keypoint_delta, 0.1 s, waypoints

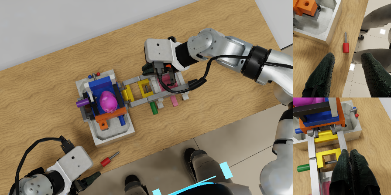R 0 804 282, -75 65 -11, -12 2 99, 0. L -128 829 62, 48 80 36, 60 0 -80, 35. Camera 951, 0 97 26, 100 0 0

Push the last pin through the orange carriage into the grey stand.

R499500501501501498501501498 L499518499502500496497501503
